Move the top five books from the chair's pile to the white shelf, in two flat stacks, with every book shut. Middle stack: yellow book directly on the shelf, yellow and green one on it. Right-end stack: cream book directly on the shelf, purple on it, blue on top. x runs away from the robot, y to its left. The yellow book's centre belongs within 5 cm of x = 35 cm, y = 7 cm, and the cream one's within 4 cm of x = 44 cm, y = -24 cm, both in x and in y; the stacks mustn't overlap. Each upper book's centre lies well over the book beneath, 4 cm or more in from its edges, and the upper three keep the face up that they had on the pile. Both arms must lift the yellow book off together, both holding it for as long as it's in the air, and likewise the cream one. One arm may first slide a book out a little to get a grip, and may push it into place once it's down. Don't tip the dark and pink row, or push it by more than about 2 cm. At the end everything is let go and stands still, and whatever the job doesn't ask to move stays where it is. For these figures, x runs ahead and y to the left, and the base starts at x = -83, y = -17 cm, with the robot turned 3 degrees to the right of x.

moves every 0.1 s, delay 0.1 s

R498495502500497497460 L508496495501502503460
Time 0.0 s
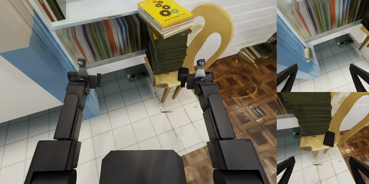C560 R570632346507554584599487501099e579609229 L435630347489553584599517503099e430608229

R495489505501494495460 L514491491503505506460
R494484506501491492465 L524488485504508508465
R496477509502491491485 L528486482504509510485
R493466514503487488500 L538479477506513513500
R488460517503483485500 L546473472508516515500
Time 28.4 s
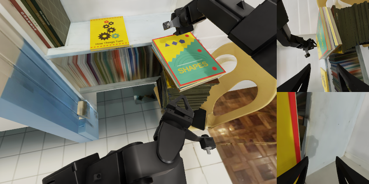C560 R541594399475576560468435569049e590543307 L531587296543524587490597479049e442607243

R506509470
R505509475
R505510479
R504497485
R505484488
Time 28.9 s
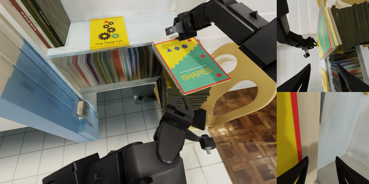C560 R542593390474575560468434568049e599548301 L531587296543524587490597479049e442607243

R509473482502499503500
R514464475506498505500
R525475457510495507500
R529489443513493508500
R532500429513492507500
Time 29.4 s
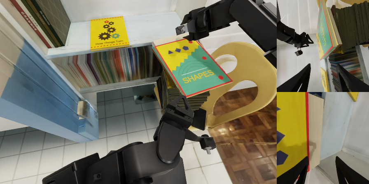C560 R548584376466569564470427562049e613549289 L531587296543524587490597479049e442607243

R530497426514491508500
R528491428515491508500
R530493427514492507500
R531496427513492507500
R532499427512492506500
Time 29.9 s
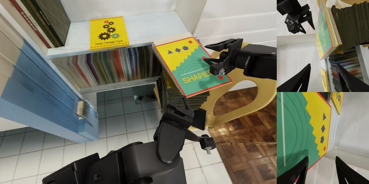C560 R563583342446542573478409536049e638545252 L531587296543524587490597479049e442607243

R530504436510493505500
R527508444509494505500
R522523461511497508500
R523544473510500509500
R517552494508503509500e488564487
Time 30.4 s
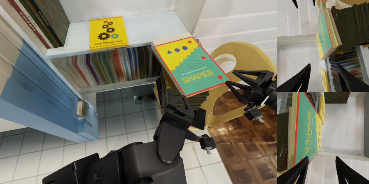C560 R574583314432513572490401508049e644530235 L531587296543524587490597479049e442607243

R507550507507503508500e482572488
R501522526507505506500
R499508535503504500500
R496490536504502499500
R496490531503502500500
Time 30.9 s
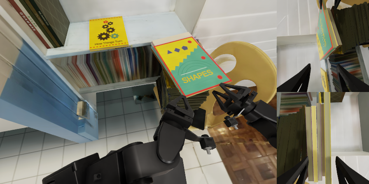C560 R572599318432502573500400503049e639553233 L531587296543524587490597479049e442607243

R497496518
R500497511
R504498507
R504498507
R504498507
R504498507
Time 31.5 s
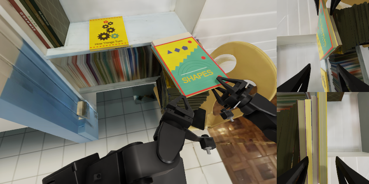C560 R571598322432501573500400501049e638555235 L531587296543524587490597479049e442607243

R503498506
R502498504
R501498502
R501499501
R500499501
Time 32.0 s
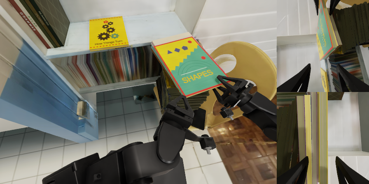C560 R571598323433500574500400501049e637556235 L531587296543524587490597479049e442607243

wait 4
R500499500500500500460
R500499500500500500460
R500499500500499500465
R500499500500499500486
R500501499500500499490
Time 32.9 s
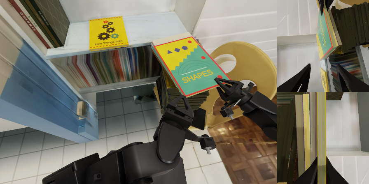C560 R571598324433500574500400500011e637555235 L531587296543524587490597479049e442607243

R500501499500500500490
R500501499499500500490
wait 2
R499494499498499499490
R499487499497499499490
R500470499495500498490
R500458499494500497490
R489451505494499497490
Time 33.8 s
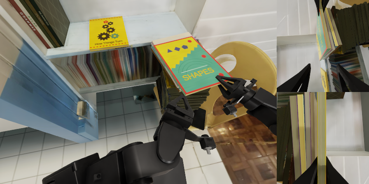C560 R571593324433507574498400508011e639551236 L531587296543524587490597479049e442607243

R476447513495499498490
R456456524498499500490
R441466529501499501490
R430475535502500504490
R425477533503498504490
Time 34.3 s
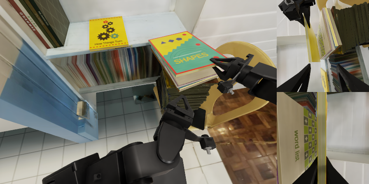C560 R559582335439524576491403523011e638548245 L531587296543524587490597479049e442607243

R428475533503498503490
R433473537503500503490
R436474541502501503490
R437479542501502503490
R437482542501502503490e442519553
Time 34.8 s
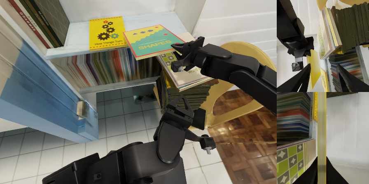C560 R527579352440527575490404527011e618567270 L531587296543524587490597479049e442607243

R437483542500502502490
R438484544500502502490
R440483545501502502490
R442485545501503501490
R442488543499503501490
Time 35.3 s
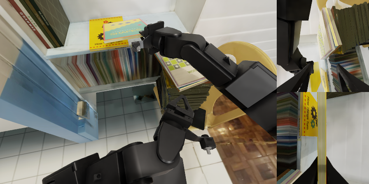C560 R497579370443531576491405531011e589572292 L531587296543524587490597479049e442607243

R449489537
R457488533501502501490
R469490528
R475492525501502500490
R481497521
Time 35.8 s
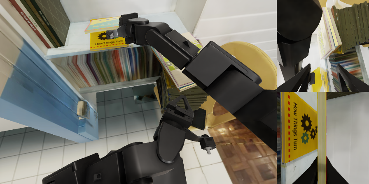C560 R477581385446535577491407536011e566567303 L531587296543524587490597479049e442607243

R484501521503501501490
R490505516
R494506513
R497502508
R498499504
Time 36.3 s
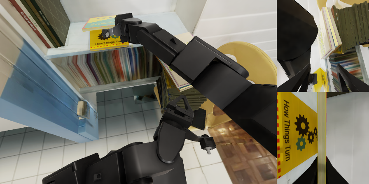C560 R472584392446532578493406534011e558564306 L531587296543524587490597479049e442607243

R499498502
R499498502
R498498502
R498498502
R499499501
hold
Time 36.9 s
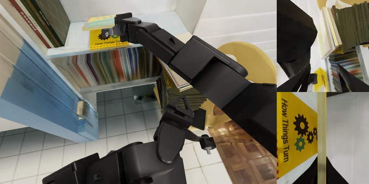C560 R472584393447532578493406534011e557564306 L531587296543524587490597479049e442607243

hold
hold
R499498500
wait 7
R499502500
R499506500
R500511497496500500516
R501513495493500499516
R501519495489500499528
R500521496487500499516
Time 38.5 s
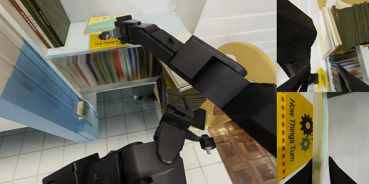C560 R472588392447538576490409539028e556563307 L531587296543524587490597479049e442607243

R501522499486501499518
R502519503487501499511
R502517504489501500506
R503516503490502500500
R503509498494502501500
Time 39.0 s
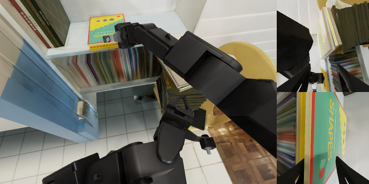C560 R472600390449556565485419557049e553561308 L531587296543524587490597479049e442607243

R503500494
R504499489e514505497
R503497484e517508496
R509501483
R510502482
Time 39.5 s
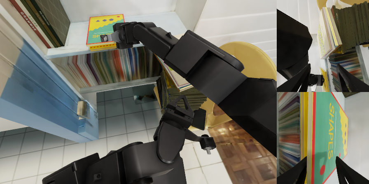C560 R471598387449557564487421560050e554561308 L531587296543524587490597479049e442607243

R508491478
R507481476
R520472478499500501500
R531469480499500499500
R552480501499501496500
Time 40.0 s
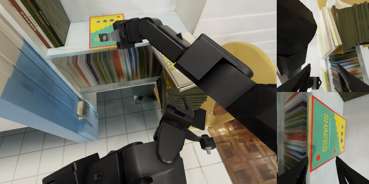C560 R474589377450559563484422561050e563563306 L531587296543524587490597479049e442607243

R565494519498501495500
R576503532497503492500
R580503537496504491500
R578507534496504490500
R578511532496505489500
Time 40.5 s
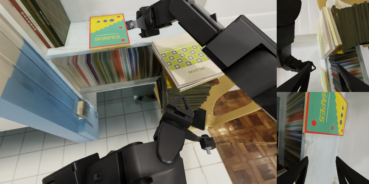C560 R501583386455565561476425562050e578554308 L531587296543524587490597479049e442607243

R576512530495505490500
R575511529495505490500
R566510524496504491500
R558510520496504493500
R546516513497504495500
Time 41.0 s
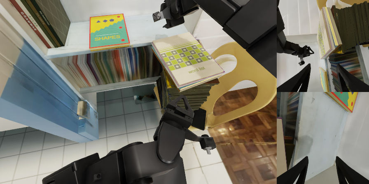C560 R528584400465574558466432565050e585539311 L531587296543524587490597479049e442607243

R539520509498504496500
R528528502497503497500
R523532499497504498500
R516532496497503499500
R512534493497502500500
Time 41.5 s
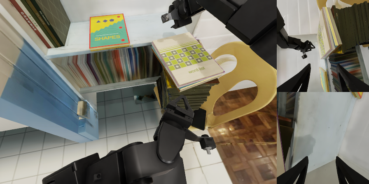C560 R537589405470574559465433566050e585536311 L531587296543524587490597479049e442607243

R511531492497502499500
R510523493496502499500
R509515495497501500500
R509512496
R508511496
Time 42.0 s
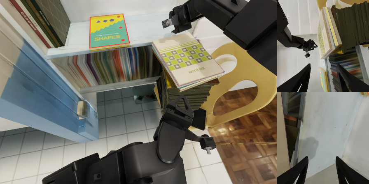C560 R539594404470575559465434567050e585539311 L531587296543524587490597479049e442607243

R508511496
R506511496
R505510496
R504506498
R504501500
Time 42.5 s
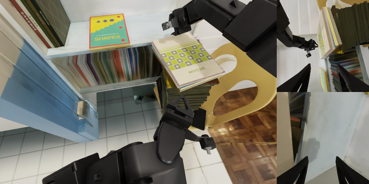C560 R539597403470576558465435568050e585540311 L531587296543524587490597479049e442607243

R503499500
R503499500
R502499500
hold
hold
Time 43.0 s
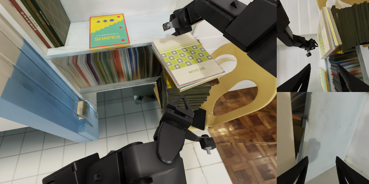C560 R540597403471576557465435568050e586540310 L531587296543524587490597479049e442607243

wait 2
R503500493500502500500
R507501485500504500500
R505504475
R502507469
R499508466
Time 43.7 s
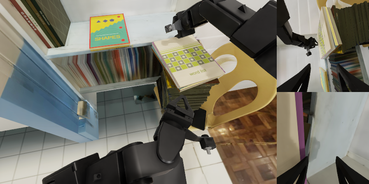C560 R544597398474576560468435569050e592543306 L531587296543524587490597479049e442607243

R499508465
R498509470
R498509475
R497497482
R498485487
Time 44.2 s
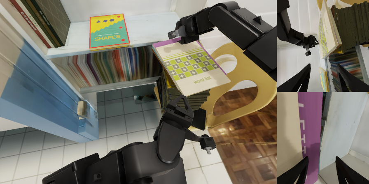C560 R545596387473575560468434569049e602549299 L531587296543524587490597479049e442607243

R504474482502498502500
R509464476507497504500
R521473458511496506500
R526489444513495507500
R529501431513493507500
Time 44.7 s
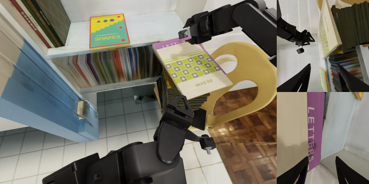C560 R552587375468569565471427562049e615549287 L531587296543524587490597479049e442607243

R528498429514492507500
R528493430515492507500
R529494430514493507500
R530498429513493507500 L503506501502500499500
R531500429513494506500 L505512502505501498500
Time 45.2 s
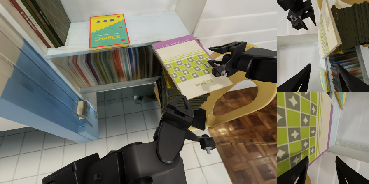C560 R569586342451543576479410538049e639543251 L532586296544522587492598479049e441607243

R529506437511495506500 L509529502508502499500
R525511443510495506500 L509543504510502500500
R520527460511497508500 L512549509508502502500
R520549471510500508500 L513545514507501502500
R513552493509503508500e487567486 L513530523506500502500
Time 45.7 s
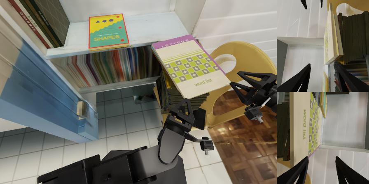C560 R581586316439513578491401509049e644530235 L537594298548502588503600496049e439606244

R502550505507503508500e481573487 L513521527503500503500
R498522523507504506500 L515506529
R495507533503503501500 L515501530
R492490534504501500500 L511501527
R491489529504500500500 L508501522
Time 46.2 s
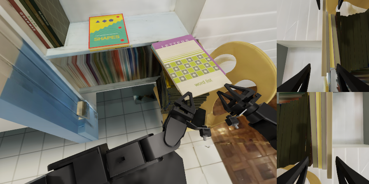C560 R579602319440502580499400503049e639553233 L544600309549499587501600500049e443605251

R492496516 L504503513
R496497509 L501503507
R499499505 L500503503
R499498505 L500502503
R499498505 L500502503
R498498505 L500502503
R498498504 L500501503
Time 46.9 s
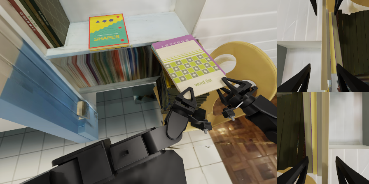C560 R578601324439501579499400501049e638555235 L545600312548499588501600500049e446605254

R499498502 L501500502
R501498502
R501498502
hold
hold
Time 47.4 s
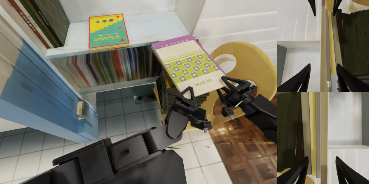C560 R577601325440500580500400500049e637556236 L545600313548500588500600500049e446605254

hold
hold
R500500500499500501460 L500500500500500500460
R500500500500500501460 L500500500500500500460
R500500500500501500464 L500500500500500500464
R500500500500501500485 L500499500500500500485
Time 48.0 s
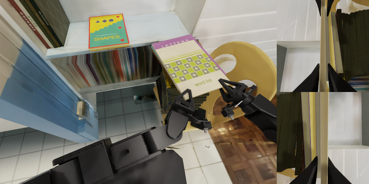C560 R577600325439500579500400500012e637555236 L545600313548499588500600500012e446605254

R499502499499500500492 L500500499499500500492
R499502499499500500492 L500500499500500500492
R500502499499500500492 L500500499500500500492
R499502499
R499502498
R499502499
R500502499
R500501499
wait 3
R500494499498500499492 L500492500498500499492
R499487499497500499492 L500485500497500499492
R499471499494499498492 L500471500495501498492
R500457499493499497492 L501458500493500496492
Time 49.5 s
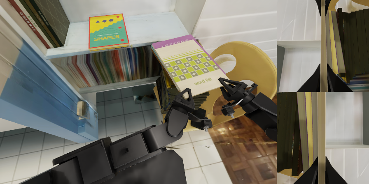C560 R577599326441503580500400504009e638553236 L545598314548504588499600496009e446604255

R495449510493499496492 L495451513493501495492
R489446523495499497492 L490448525494501495492
R480454543498500498492 L481458547497502496492
R477466554500501498492 L477470558498502495492
R473477561500502501492 L472481567499502498492
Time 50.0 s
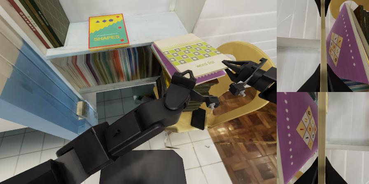C560 R574583337443521580493402520009e641542242 L541582325551515585505598480009e447601263

R472488562498502502492 L470488571498501500492e477475539
R474490563497502500492 L471491571497501500492
R475491564497503500492 L470492572497502500492
R475493564497503500492 L470497571497502500492
R475496564497503500492 L470498571497501500492
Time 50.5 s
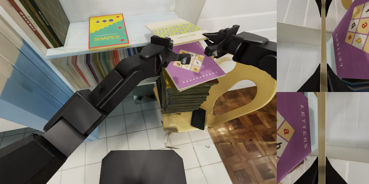C560 R561578368448528581492404528009e629555265 L529578358557519580507596472009e439590280

R475497564497502500492 L470500571496500500492
R476498564496503500492 L470501571495500500492
R479499556497503500492e458496547 L473503563496500500492
R481498550498502500492 L475503556497500501492
R487503538497502500492 L481507543497500501492
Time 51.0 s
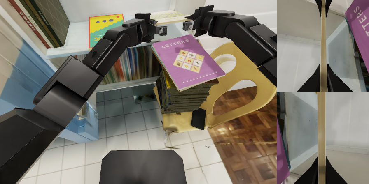C560 R550579396452534581492406534009e610556289 L517579388561523576508594466009e436575294

R491503532 L486506535497499500492
R496509525 L491513527
R496515522500501500492 L492517524
R497516516 L495517518
R499513513 L496515515
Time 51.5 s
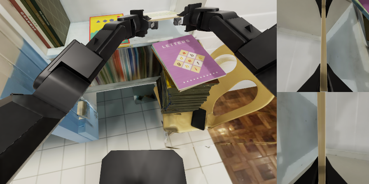C560 R545585409453536581493408537009e597554300 L512585401563524574508592463009e439567301

R500503509 L498505510
R501500504 L499502505
L498501502
L498501502
L498501502
L498501502
L498501501
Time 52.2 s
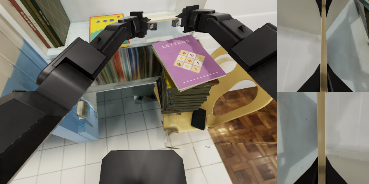C560 R545587412454536581493407537009e593554302 L512587404562524574508593463009e442566303

L498501501
L498501501
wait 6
R499499503 L498500503
R499500505 L498500506
R499499506 L497500506
R498500505 L497500505
R498499505 L498501505
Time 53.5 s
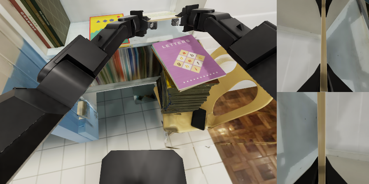C560 R545587413454536581493407537009e592553303 L512587406562524575508593463009e443564304

R498499505 L499500505
R499499505 L498500505
R500500500 L500500500
R500500500 L500500500
R500499499 L500499499
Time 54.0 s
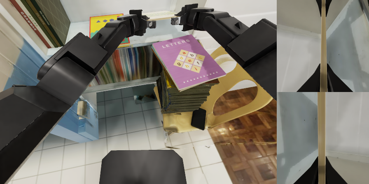C560 R544587414453536581493407537009e590552304 L511587407562525574507593463009e444563305

hold
L501499498
R501505499 L502502498501501499492
R502509500501500499492 L502505498
R502510498498500498518 L502507496498501498518
R502511496494500498518 L502508495495501498518
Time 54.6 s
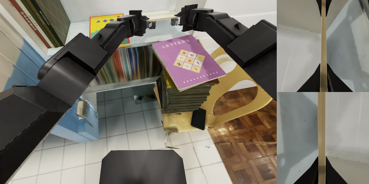C560 R544587414453535581493407536010e590552304 L510587407562524575507593464010e444563305

R502514497490500497529 L502511495491501497529
R501513499489500497516 L504509496489501495516
R499513501489500498519 L506511497489501495518
R496513501489500499512 L509509498489502496511
R497512501491500499506 L510507497491502496507
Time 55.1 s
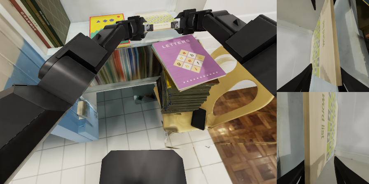C560 R546596412456552573488416553046e588549306 L508597406562536570510584447046e445562305

R497510501493500499500 L509506497494501496500
R499504496496500499500 L508501493497501497500
R500498492 L509495489499501497500
R500491487 L511487485501502497500
R503489483 L511485480502503497500
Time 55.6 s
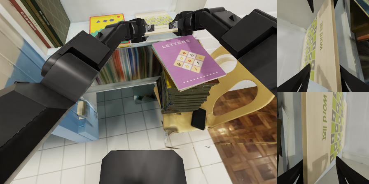C560 R544599411457560568486422560049e585547308 L510600404562542566511579439050e446562306

R506490480 L506483480502502497500
R504487479 L506480479503502497500
R499479480501498501500 L507472474503503496500
R498477479500498499500 L506465470503503496500
R488487488497497492500 L494462459504503497500
